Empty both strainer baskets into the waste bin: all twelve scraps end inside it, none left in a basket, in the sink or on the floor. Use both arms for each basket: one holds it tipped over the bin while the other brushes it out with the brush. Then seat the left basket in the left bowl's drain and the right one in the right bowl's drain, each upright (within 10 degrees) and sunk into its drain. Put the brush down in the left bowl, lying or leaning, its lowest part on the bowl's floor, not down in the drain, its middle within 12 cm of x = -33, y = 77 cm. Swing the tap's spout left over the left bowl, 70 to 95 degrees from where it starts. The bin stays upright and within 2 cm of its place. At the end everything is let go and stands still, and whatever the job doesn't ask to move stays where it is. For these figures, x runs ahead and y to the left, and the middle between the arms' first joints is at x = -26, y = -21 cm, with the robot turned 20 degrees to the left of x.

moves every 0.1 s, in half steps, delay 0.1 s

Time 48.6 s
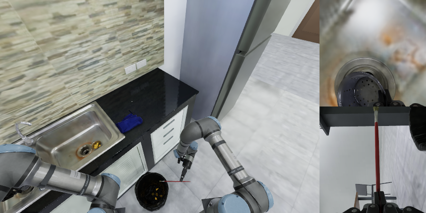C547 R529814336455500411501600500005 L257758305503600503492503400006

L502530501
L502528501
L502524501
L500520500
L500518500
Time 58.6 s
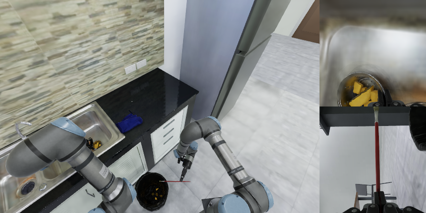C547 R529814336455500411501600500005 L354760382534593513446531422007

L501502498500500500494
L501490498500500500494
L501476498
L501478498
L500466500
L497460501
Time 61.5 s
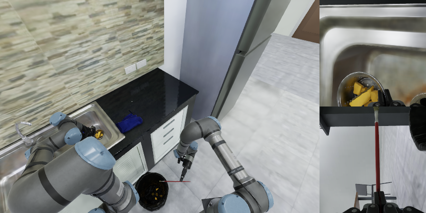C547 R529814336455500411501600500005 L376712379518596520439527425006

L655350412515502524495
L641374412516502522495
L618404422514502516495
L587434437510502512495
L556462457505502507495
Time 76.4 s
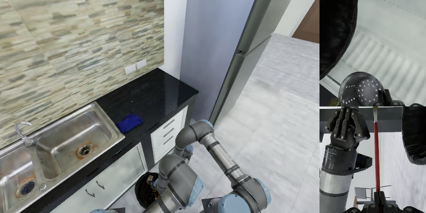C547 R520823334453499412501600499005 L464811335417527549453419465006

R526480507 L495488504487500477495
R524480506 L495488504489500478495
R522480505 L496488503490500481495
R520482504 L496490503490500481495
R519482503 L496490503490500484495
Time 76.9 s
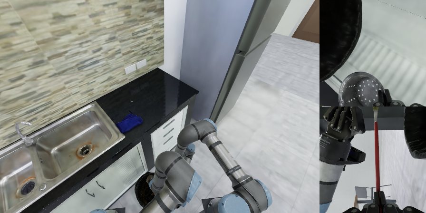C547 R524820335453499412501600499005 L463809335421540546443423470006

R514486503 L499494502493500487495
R518482505 L496490503492500485495
R522476505 L496486503490500481495
R526470507 L496482503488500476495
R527468505 L496480503486500475495
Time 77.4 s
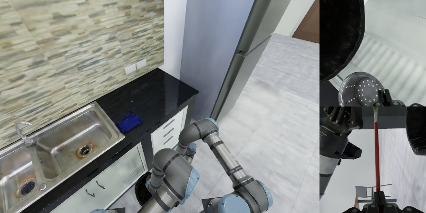C547 R527818335453500412501600499005 L463807336425549544437427474006

R522476505 L496484503490500481495
R514482503 L499488502493500487495
R508490502 L499494502495500493495
R504494502
R503496504
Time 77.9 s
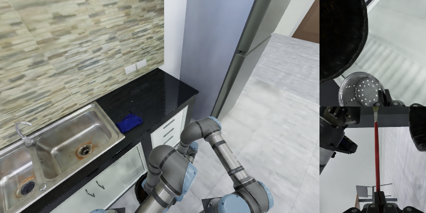C547 R529814336453500412501600499005 L462805336430558542431432477006

hold
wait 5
L501496503
L503482511503500499495
L509460525504498497495
L513432541505498494495
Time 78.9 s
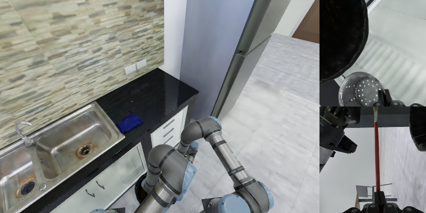C547 R530814336453500412501600499005 L463805336430559541430432478006

L516402556506496492495
L514372568509494491495
L511344578511494488495
L504316583514492487495
L492292584515492485495
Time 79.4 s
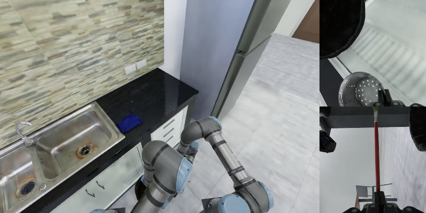C547 R530814336453500412501600499005 L465789345432560542428436473006

L480272582516490486495
L464256574519490485495
L448246561521490486495
L454304541517492489495
L440300527517492489495
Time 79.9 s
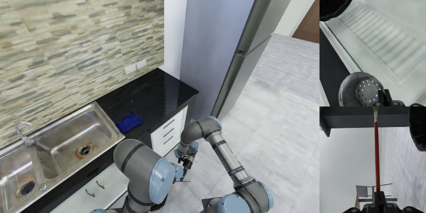C547 R530814336453500412501600499005 L462755357434561544425445464006

L428298512519490490495
L412282499522490489495
L398272483523488490495
L389276466523488490495
L382286449525488491495
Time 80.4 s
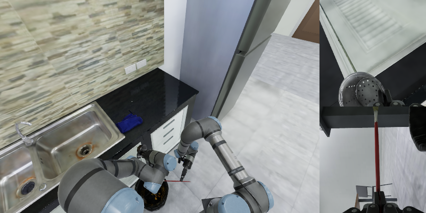C547 R530814336453500412501600499005 L451723359436560547424454455006

L381304435524488492495
L383324422524488492495
L389346415523488494495
L396368409522490496495
L408390409522490496495
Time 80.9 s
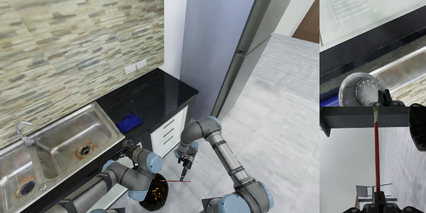C547 R530814336453500412501600499005 L433694350435557551425464445006

L417410413520490497495
L429428420517492498495
L441444431514492498495
L456458443512494499495
L470472459509496500495
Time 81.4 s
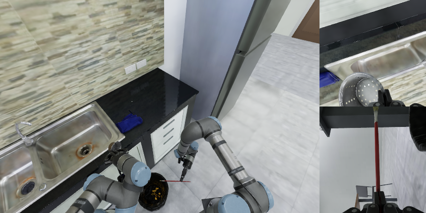C547 R530814336453500412501600499005 L421680338434553553427471438006

L480484474
L488492485
L493496492
L497498496
hold
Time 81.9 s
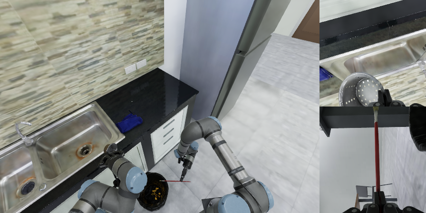C547 R530814336453500412501600499005 L418677334433551554428473436006

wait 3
L501502503
L499506511501494494495
L495510522504488488495
L491518538507480479495
L486524553509470471495
L479532570512460464495
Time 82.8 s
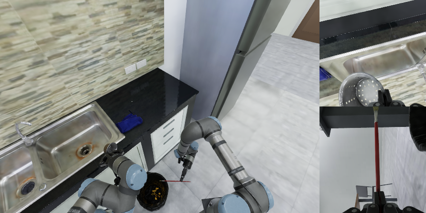C547 R530814336453500412501600499005 L418678336433553552430477433006

L471542586516450456495
L460554598520440449495
L447568610523430444495
L433580619527420440495
L416592625529412436495
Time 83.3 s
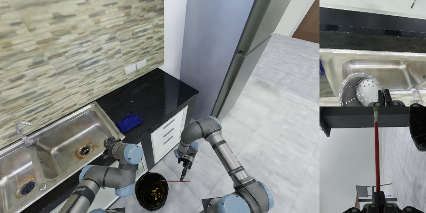C547 R530814336453500412501600499005 L413685348435565539448498415006

L399604628532402435495
L381618627533396434495
L365628623534388434495
L351640616534382434495
L339648605533378436495
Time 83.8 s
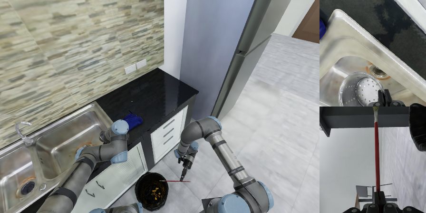C547 R530814336453500412501600499005 L398701367445581519499522403006

L329654593532376440495
L321658578531374442495
L320660563529376445495
L321658548527378449495
L327654533524384454495
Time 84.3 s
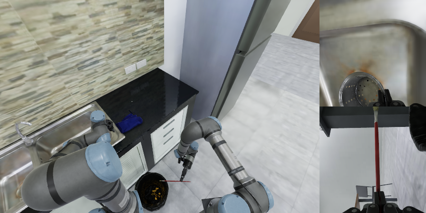C547 R530814336453500412501600499005 L373725381466594504564526428006

L336646520522390458495
L349636509520400463495
L366622502518410466495
L386604497513424471495
L408584495509438478495
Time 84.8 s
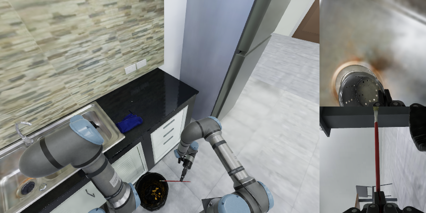C547 R530814336453500412501600499005 L349746384486599502596514477006

L433560494507456483495
L457538496506472489495
L476522499503484495495
L487510500502492496495
L493504501
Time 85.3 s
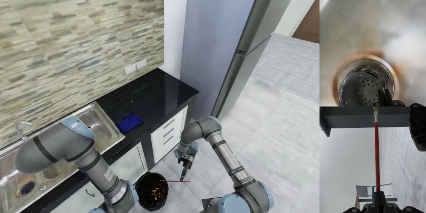C547 R530814336453500412501600499005 L340755383494600503600506499006

L495500502
hold
hold
hold
hold
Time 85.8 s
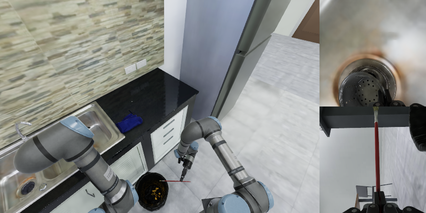C547 R530814336453500412501600499005 L339755383495600503600505500006

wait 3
L503510499
L503520499
L503530499
L505538498
L504530497
L504530500
L503530499
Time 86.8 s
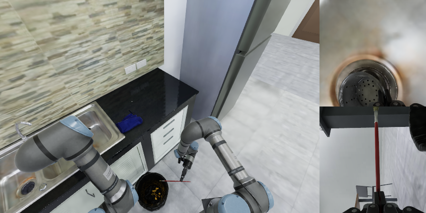C547 R530814336453500412501600499005 L339759383495600503600505500006

L503526499
L503524499
L503520499
L503518499
L503518499
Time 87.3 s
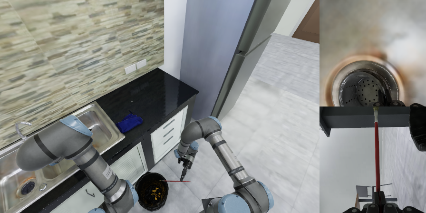C547 R530814336453500412501600499005 L339763383495600503600505500006

L503516499
L503516499
L503512499
L503510499
L503506499500500500514
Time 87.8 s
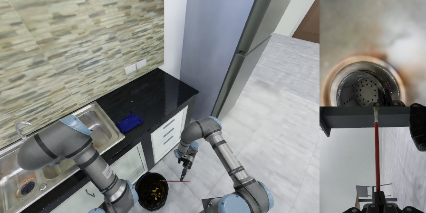C547 R530814336453500412501600499005 L339765383494600503600506500006

L503502499500500500512
L503498499500500500512
L503494499500500500512
L503486499
L503476499
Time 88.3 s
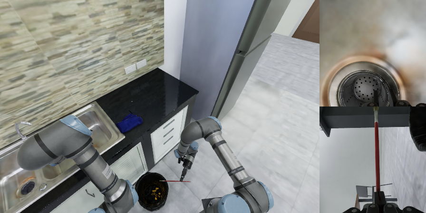C547 R530814336453500412501600499005 L340765383495600503600505500019

L502466501
L502460501
L500466500
L499474502
L499484502
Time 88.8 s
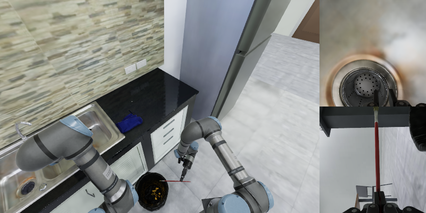C547 R530814336453500412501600499005 L340761383495600503600505500018

L499490502
L500494500
L500496500
L500496500
hold
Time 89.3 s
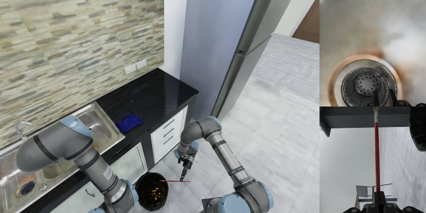C547 R530814336453500412501600499005 L340759383495600503600505500018

hold
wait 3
L499498497499498497500
L498490490499494493500
L497476476501488485500
L494456461504482475500
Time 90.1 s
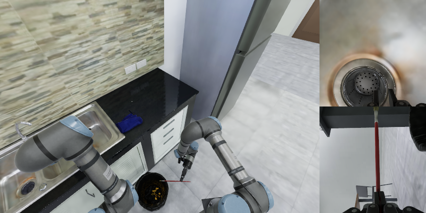C547 R530814336453500412501600499005 L340759382496600503600504501018

L493434444506474463500
L495410432509466453500
L501388421513460446500
L506364415516452439500
L512344413520446436500
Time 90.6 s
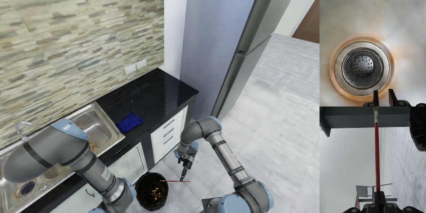C547 R530814336453500412501600499005 L340749374515599507598484515018

L516324414524440433500
L519310420526436433500
L520302427527434435500
L518298435530434439500
L515304445530436443500
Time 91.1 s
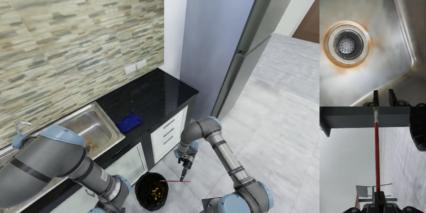C547 R530814336453500412501600499005 L342723361542586527578450538018

L511316454529440450500
L506338463525446457500
L504364471520456466500
L501400480516468474500
L500434487510478485500
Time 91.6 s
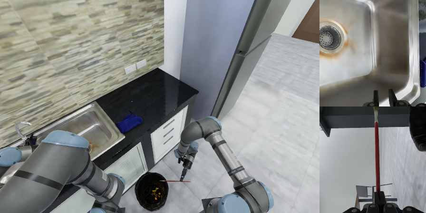C547 R530814336453500412501600499005 L344697354550569552549428548018

L499462493506488492500
L497480496505494496500
L498490499
L498494499
hold
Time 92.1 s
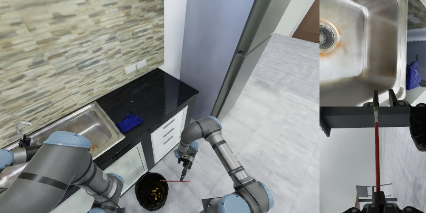C547 R530814336453500412501600499005 L344691353550564558542423549018

hold
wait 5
R496498503
R485488510504500497496
R470474523511498492496
R449454537518496487496
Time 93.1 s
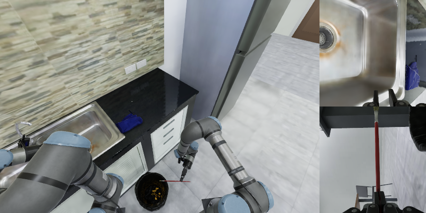C547 R529814336453500412502600499005 L344690353550564559542423549018

R428432550525494482496
R405408561534492479496
R384384566539494478496
R366358565543496478496
R352332558548500478496
